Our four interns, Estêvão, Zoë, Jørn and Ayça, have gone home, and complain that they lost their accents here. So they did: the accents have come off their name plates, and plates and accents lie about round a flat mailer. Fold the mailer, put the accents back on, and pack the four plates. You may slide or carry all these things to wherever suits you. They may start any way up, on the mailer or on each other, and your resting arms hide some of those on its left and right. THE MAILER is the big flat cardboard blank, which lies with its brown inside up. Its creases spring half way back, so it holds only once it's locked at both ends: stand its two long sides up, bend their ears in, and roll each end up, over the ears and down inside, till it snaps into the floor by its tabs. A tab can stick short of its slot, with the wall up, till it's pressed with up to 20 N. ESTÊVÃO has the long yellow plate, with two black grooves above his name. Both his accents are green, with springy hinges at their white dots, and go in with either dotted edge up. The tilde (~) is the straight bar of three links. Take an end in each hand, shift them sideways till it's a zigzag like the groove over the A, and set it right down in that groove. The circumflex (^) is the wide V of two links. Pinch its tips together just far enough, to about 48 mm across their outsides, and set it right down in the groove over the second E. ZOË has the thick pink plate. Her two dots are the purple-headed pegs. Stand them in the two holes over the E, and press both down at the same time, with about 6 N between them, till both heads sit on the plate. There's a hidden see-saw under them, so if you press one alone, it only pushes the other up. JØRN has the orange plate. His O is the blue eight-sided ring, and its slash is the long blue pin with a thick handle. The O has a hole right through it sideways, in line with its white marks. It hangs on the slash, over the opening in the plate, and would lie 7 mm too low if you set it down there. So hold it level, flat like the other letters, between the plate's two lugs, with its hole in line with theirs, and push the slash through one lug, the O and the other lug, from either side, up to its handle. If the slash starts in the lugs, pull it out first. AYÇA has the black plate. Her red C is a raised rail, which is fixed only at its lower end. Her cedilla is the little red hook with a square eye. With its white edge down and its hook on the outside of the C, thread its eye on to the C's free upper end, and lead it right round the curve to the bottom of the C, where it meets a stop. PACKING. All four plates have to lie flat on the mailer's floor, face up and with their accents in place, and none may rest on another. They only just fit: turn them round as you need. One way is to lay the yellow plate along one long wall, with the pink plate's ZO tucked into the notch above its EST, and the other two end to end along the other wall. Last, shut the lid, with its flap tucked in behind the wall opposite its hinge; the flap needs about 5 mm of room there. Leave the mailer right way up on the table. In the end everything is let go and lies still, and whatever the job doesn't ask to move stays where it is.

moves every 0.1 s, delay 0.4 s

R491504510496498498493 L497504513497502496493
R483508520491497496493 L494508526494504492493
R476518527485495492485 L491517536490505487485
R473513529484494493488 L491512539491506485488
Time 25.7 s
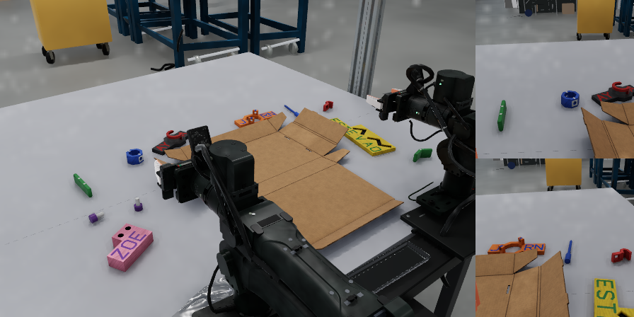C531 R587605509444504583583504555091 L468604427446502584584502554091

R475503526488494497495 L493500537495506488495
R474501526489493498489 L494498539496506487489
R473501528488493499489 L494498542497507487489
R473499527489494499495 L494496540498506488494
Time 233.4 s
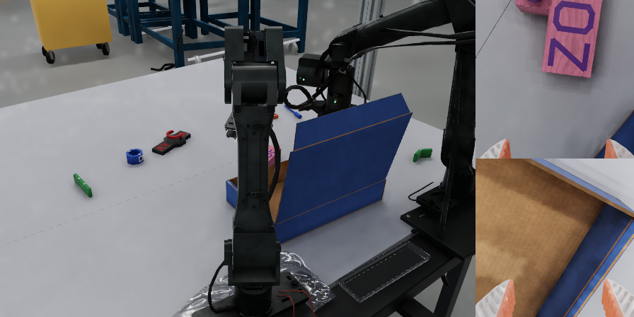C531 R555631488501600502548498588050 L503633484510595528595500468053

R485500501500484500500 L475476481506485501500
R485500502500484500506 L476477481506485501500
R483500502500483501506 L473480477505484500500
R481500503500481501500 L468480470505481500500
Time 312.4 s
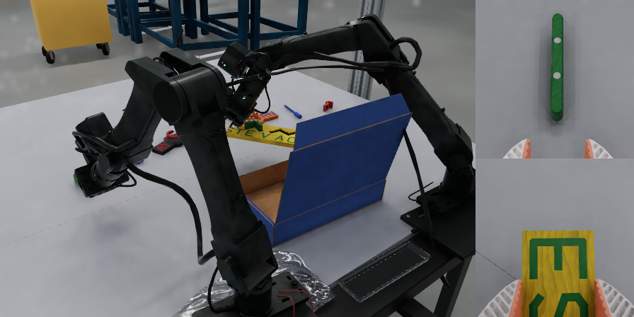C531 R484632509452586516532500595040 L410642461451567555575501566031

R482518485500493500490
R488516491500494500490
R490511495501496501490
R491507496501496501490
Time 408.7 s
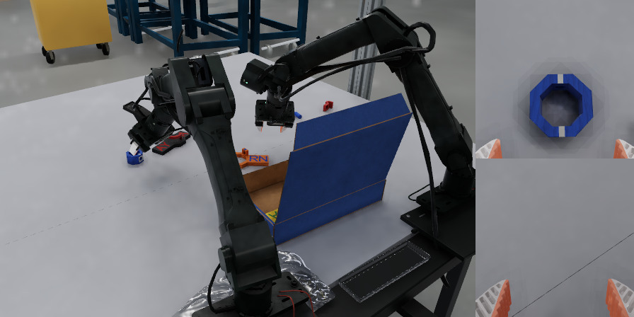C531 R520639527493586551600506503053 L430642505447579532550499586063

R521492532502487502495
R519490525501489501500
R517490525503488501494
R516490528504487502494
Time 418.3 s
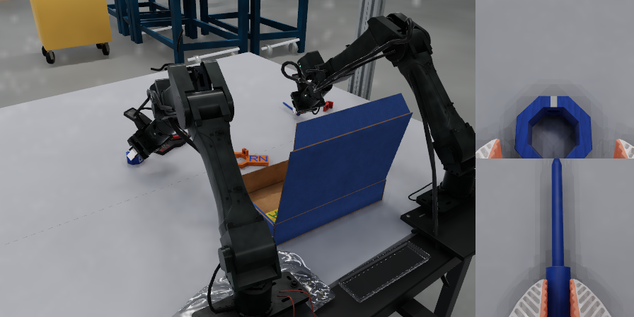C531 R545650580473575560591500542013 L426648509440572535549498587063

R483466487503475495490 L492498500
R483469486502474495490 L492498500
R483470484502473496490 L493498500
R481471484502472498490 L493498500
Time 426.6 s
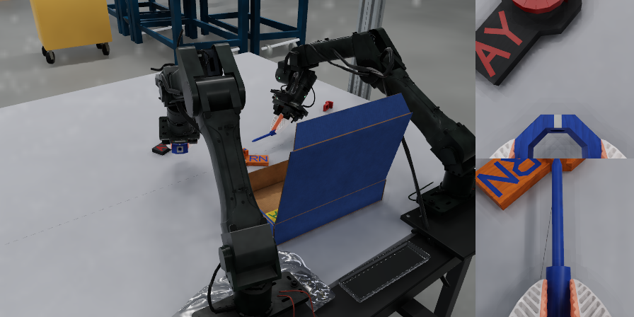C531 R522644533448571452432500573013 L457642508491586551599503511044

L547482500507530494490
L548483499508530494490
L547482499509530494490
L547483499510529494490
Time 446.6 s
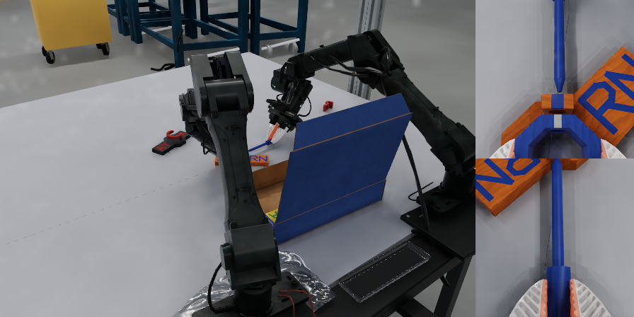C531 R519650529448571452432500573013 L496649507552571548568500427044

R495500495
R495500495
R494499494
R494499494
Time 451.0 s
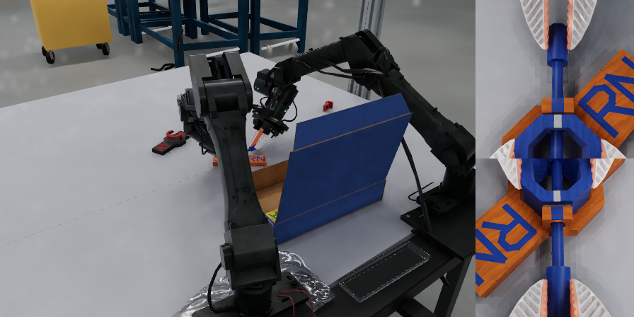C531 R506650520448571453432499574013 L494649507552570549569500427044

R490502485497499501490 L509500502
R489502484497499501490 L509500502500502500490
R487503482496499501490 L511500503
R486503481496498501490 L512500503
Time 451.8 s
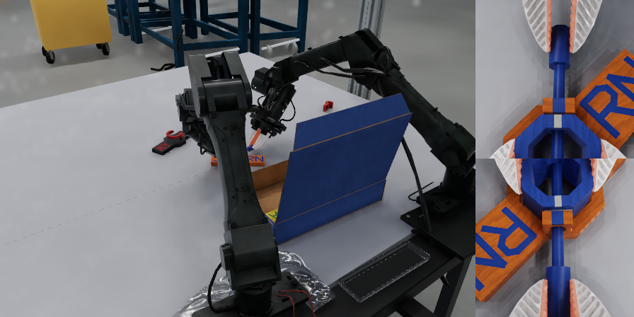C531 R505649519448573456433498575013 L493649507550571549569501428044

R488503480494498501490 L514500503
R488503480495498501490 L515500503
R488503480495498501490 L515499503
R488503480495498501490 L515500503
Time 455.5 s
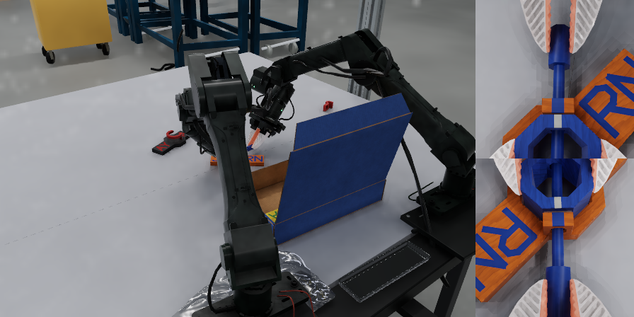C531 R504649519450575456433498574013 L493649508550571549569502428044

R504502504497499503490 L498498501
R504502506497500503490 L496498501
R503502506497501503490 L495498501
R503502506496501503490 L496498501
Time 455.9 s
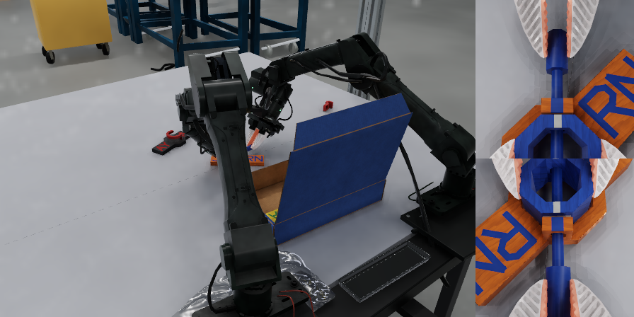C531 R504649519451574453431500572013 L494649507551571549569501427044

R503503506496501502490 L496498501
R503502506496501503490 L495498501
R503502506497501503490 L495498501
R503502506497501503490 L495498501
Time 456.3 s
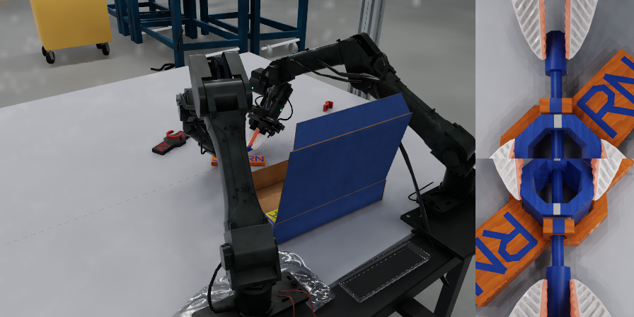C531 R504649519451574453430500572013 L494649507551571549569501427044

R504502506497501503490 L495498501
R503502506497501503490 L495498501
R503503506496501503490 L496498501
R504502506496501503490 L496498502
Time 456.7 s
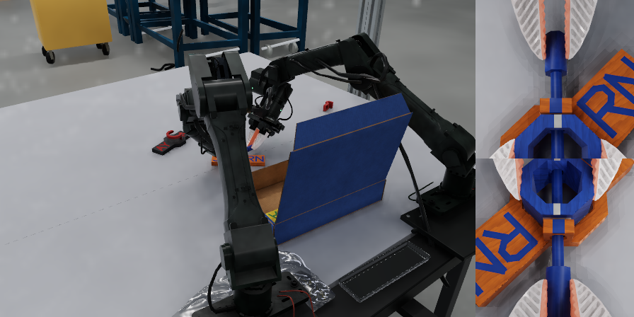C531 R504649519451574453430500572013 L494649507551571549569500427044

R503502506497502503490 L496498501
R505503509495502503490 L495498502
R507504512494503504490 L495498502
R507505513494503504490 L495498502501498500490
R506505511494503504490 L495498502
R506504511495503504490 L495498502
R505503508497502503490 L496499502
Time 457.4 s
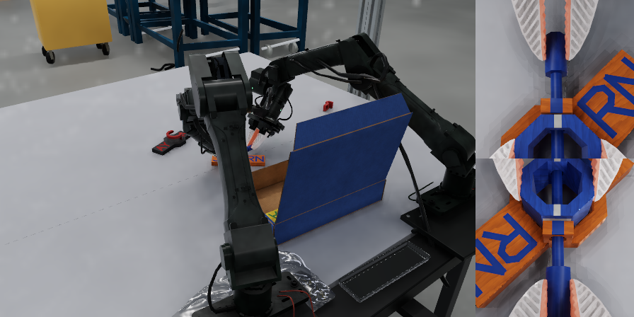C531 R504649518451573453430500571013 L494649507551571548569500428044

R504503505498501502490 L497499501501500500490
R503502503498501501490 L498500500
R504502504
R505502506
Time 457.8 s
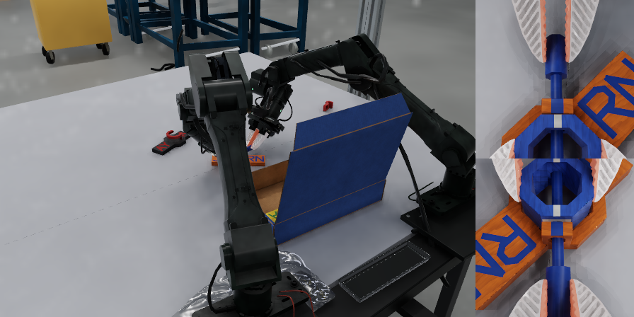C531 R504649518450572452430500572013 L494648507551571549569499428044

R505502506
R505502506
R505502506
R505502506
R505503505
R505502505
R505503505
R506503505
R506503505
R506503505
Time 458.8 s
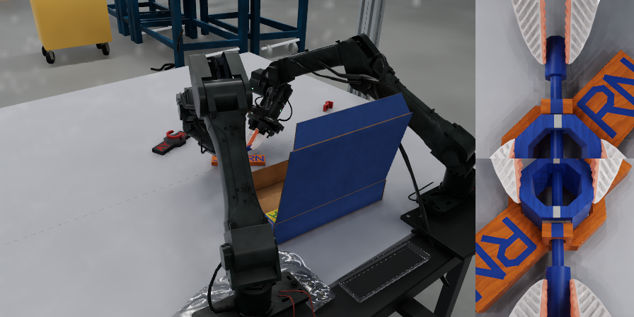C531 R503649519450572452430499572013 L494648508551571549569500428044

R505503504
R506503504
R504503503
R504502503
R504502503
R504502503
R504502503
R504502503
R504502503
R504502503
R504502503
R504502503
R508503506497502500490
R510504510496503501490
R512505512495503501490
R512505512495503501490
R511505512495503501490
R510505512496503502490
R507504510497502501490
R506503507498502501490
R504503506499501501490
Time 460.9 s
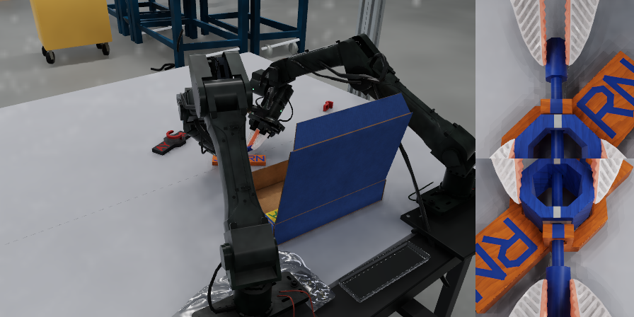C531 R504649518450571451430501572013 L494648508552570549569500428044

R502502504500501500490
R501502503
R501502503
R502502503
R502502503
R502502503
R502502503
R502502503
R502502503
R502502503
R502502503
R502502503
R502502503
R503501503
R503501502
R501501501 L499500500
R499500499500500500490 L498500500
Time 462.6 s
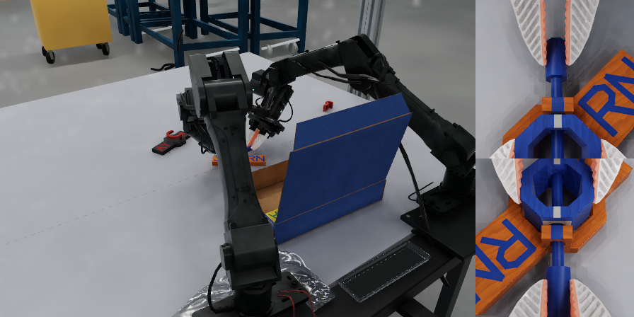C531 R504650518449571451430500572013 L494648508551571549569500428044

R497500497 L501499501
R495499495 L503498501
R496500495 L503498501
R495499495499500500490 L504497502501501500490
R494498493 L506497502
R494498493 L506497502
R492498491498500501490 L506496502501502499490
R490498489 L507495503
R491497489 L507495503502502499490
R492497489 L507495504502502499490
R493498489 L508495503
R493498489 L508495503
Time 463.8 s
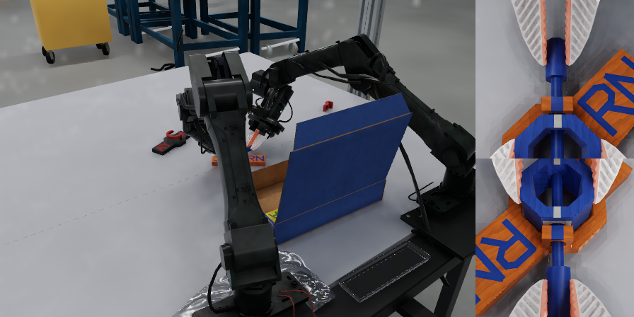C531 R503650518449570451430499572013 L494648508551571549569500428044

R493497489 L508495503
R493498489 L508495503
R493498489 L508495503
R493498489 L508495503
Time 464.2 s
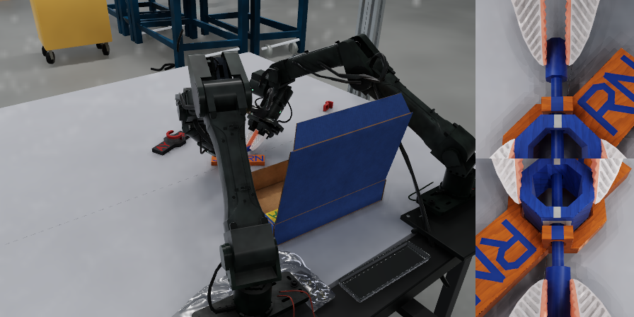C531 R503650518448570451430499572013 L493648507551571549569501428044

R493498489 L508495503
R493497489 L507495503
R493498489 L507495503
R493498489 L507496503
R493497489 L507496503
R493497489 L507496503
R493498489 L507496503
R493498489 L507496503
R493497489 L507496503
R493498490 L507496503
R493497489 L506496503
R493498489 L506496502
R494498490 L505496502
R494498490 L505496502
R494498490 L505496501
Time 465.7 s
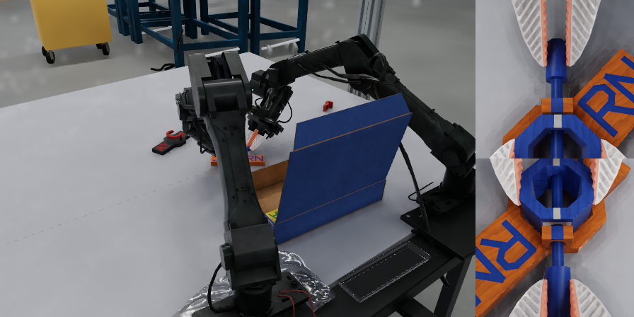C531 R503649518448570451431500572013 L493648508550571549569501428044

R494498490 L505496501
R494498490 L505496501
R494498490 L505496502502501498490
R494498490 L505496501
R494498490 L505497501
R494498490 L505496501
R494498490 L505497501
R493497489 L507495502502502498490
R492497488499498500490 L509494503503503497490
R490496485498498501490 L511493503503503497490
R488495483498497502490 L513491504504504497490
R486494480497497503490 L515490505504505496490
R485493477496496503490 L517489506505505496490
R485493477496496503490 L517489506505505496490
R485493477496496503490 L517489505505505496490
R485493477496496503490 L517489505504505496490
R486493478496496503490 L517489505504505496490
R486493478496496503490 L517489505505505496490
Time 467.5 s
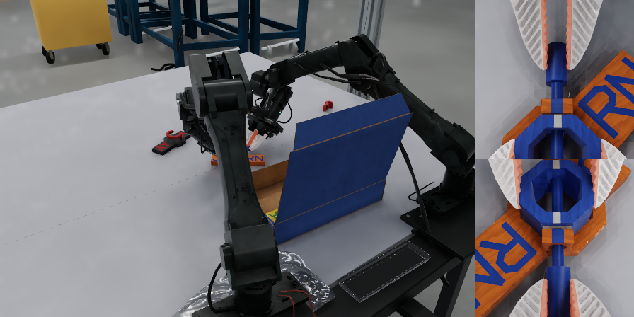C531 R503649518448569450431500572013 L494648508550571549569501428044

R486493478496496503490 L517489505505505496490
R486493478496496503490 L517489505504505496490
R486493478496496503490 L517489505504505496490
R486493478497496503490 L517489505505505496490
R486493478497496503490 L517489505505505496490
R486493478496496503490 L517489505504505496490
R486493478496496503490 L517489505504505496490
R486493478496496503490 L517489505505505496490
R500500500500500500490 L500500500500500500490
hold
hold
hold
hold
R500500500
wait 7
L500500500
hold
hold
hold
hold
hold
hold
R497500498 L502499501
R496499496 L504499503
R494499494 L506498505501501499490
R493498492499499501490 L508497506
R491498490 L509497507
R490498488 L511497507
R490498488 L509497506502502498490
R490498488 L507497504502502498490
R491499489 L507497504502502498490
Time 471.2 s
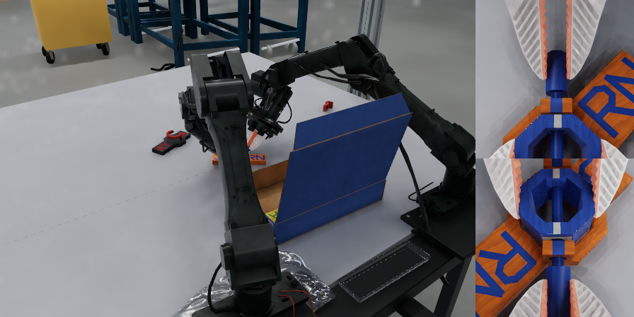C531 R502649518448569450431500572013 L495648509549572549569502428044

R491499489 L507497504502502498490
R491499489 L507497504502502498490
R491499489 L507497504502502497490
R491499489 L507497504502502497490
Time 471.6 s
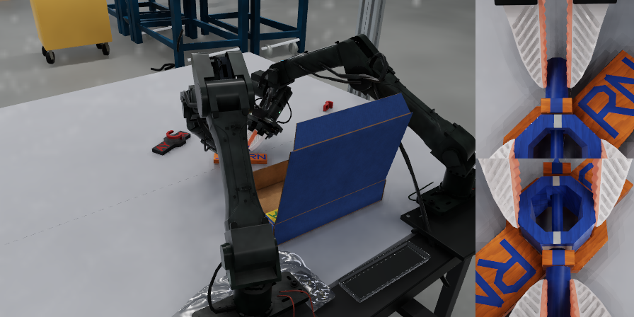C531 R502649517447569450431500572013 L495648509549572549569502428044

R491499489 L508497504502502498490
R493499491 L505498503
R494499494 L502499502501501498490
R495500495500500500490 L500499501
R497500497 L498500500500500498490
R499501499500501499490 L496501498
R499501499 L496501498
R498501499 L497501499
R498501499 L497501499
R498501499 L497501499
R498501499 L497501499
R498501499 L497501499
R498501499 L497501499
R499501499 L497501499
L497501499
L498501499
L498500499
L498500499
hold
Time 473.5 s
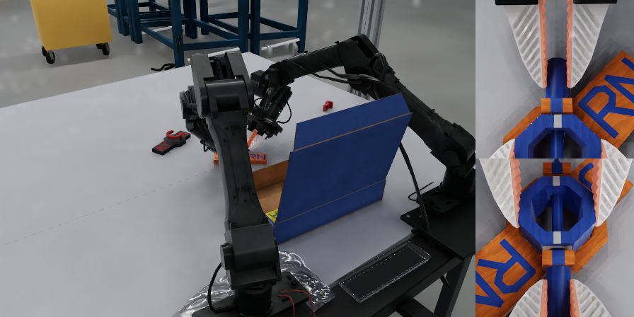C531 R502649517448569450431500572013 L495648509550571549569501428044

hold
hold
hold
R501500501 L499500500
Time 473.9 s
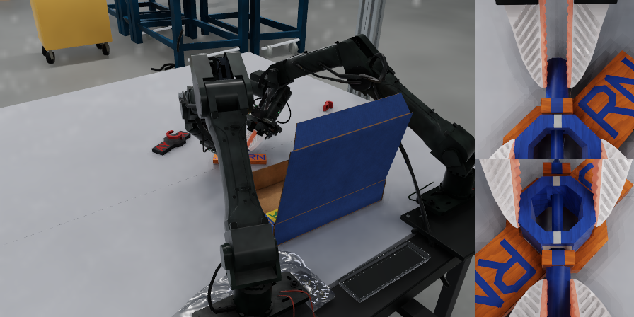C531 R502649517448569450431500572013 L495648509550571549569501428044

R502500502 L498500500
R502500502500500500538 L498500500500499500537
R502500502500500500538 L498500500500499500537
R503501502500500499524 L494503501499498503521
R504502502 L485507501498495507500
R505503503 L480509502498494509500
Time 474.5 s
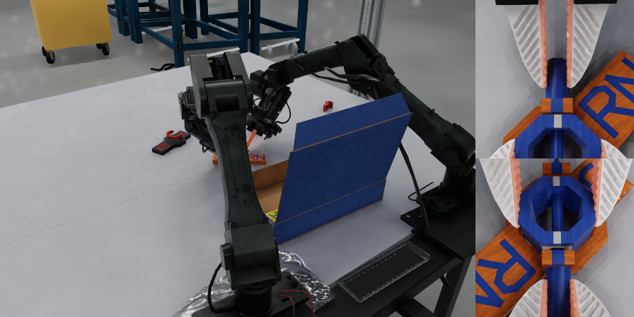C531 R501649517447569450431500573020 L495648509552570549569500427051

R505503503 L479511502497493510500
R505503503 L478511502497493511500
R505503504 L478512503497492511500
R505503503 L477512503497492511500
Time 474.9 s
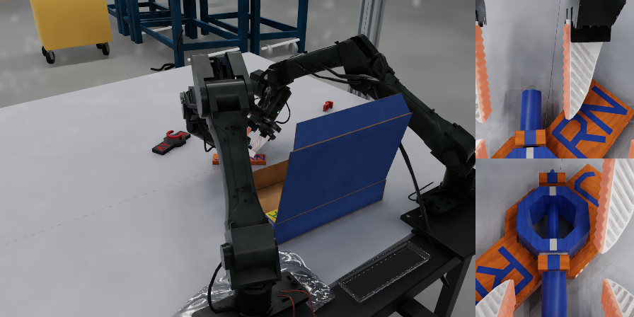C531 R501648517446567450432500573050 L500645509560564548564496424079

R502495506504499500500 L476501506499493511500
R500487509505499501500 L475490510502493512500
R503479511505499501500 L474483508502493512500
R506475511504499501500 L472479504501492512500
R510472511504499500500 L471473501501492512500
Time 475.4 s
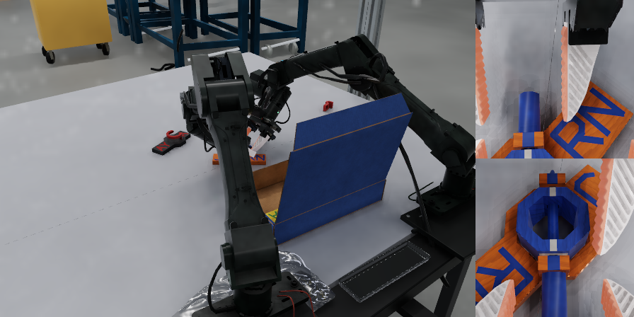C531 R501648517446567450432500573050 L500645509561564548564496424079

R509468511505499501500 L470464501503493513500
R509471510506501498500 L455464505505491511500
R509474508506503494500 L440470507507489510500
R510482507506505490500 L429485506506486508492
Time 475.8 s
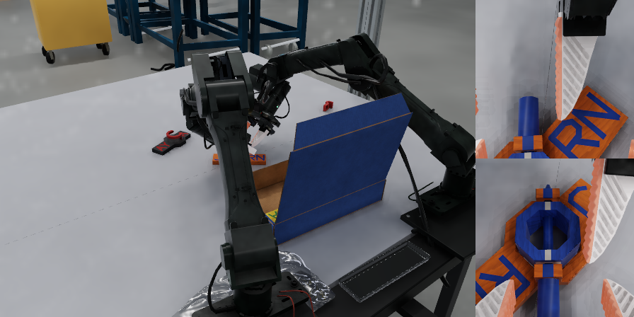C531 R500644517446567449432500573050 L500643508561564546564494423079

R509489506506507487500 L427496504505486507492
R510494505506509485500 L431502504504487506500
R508495504506507488500 L446506504502489507500
R508494501506506487506 L446517502500489506495
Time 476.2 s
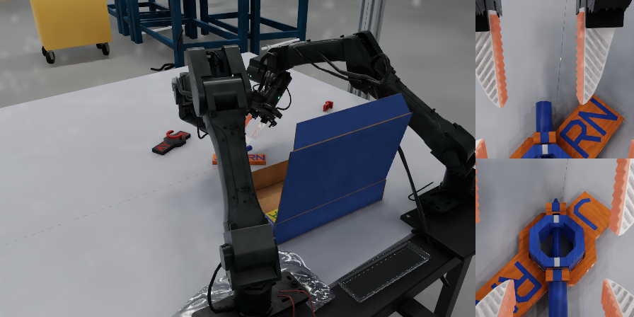C531 R502637517448570450433503574050 L492634509561561551566496425076

R510495500506507486506 L443523502499489505495
R509496501507508485500 L434524502500487505500
R509495502506507488500 L443521501499488506500
R509495502507507488500 L444520500499488506494
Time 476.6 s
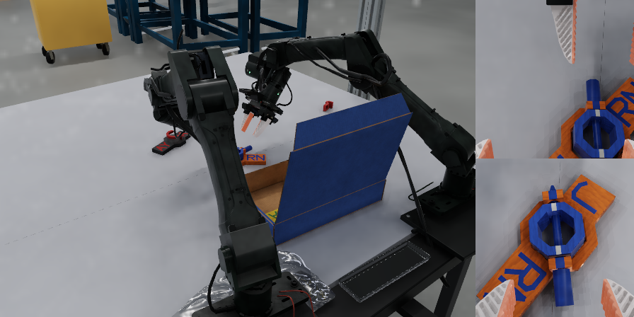C531 R503637517454576454440511579053 L480631510560554559570499429070

R510494502507508487500 L443519502499488506494
R511494500507509485500 L436522502500487505500
R509494502507507488500 L444522499498488505500
R508493503508508489505 L444524498497488505500
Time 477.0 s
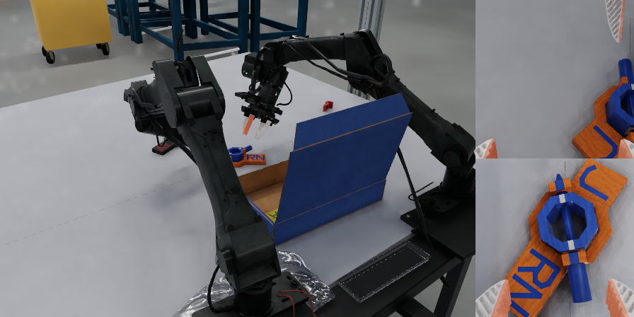C531 R504639515460582458447516583055 L468633510560549564574498433065

R510494504509509488505 L443523500498488505500
R512494502509510485500 L437525500499487504500
R512495501508507488500 L447525496496487504500
R511496503509508488500 L450528496496487504500
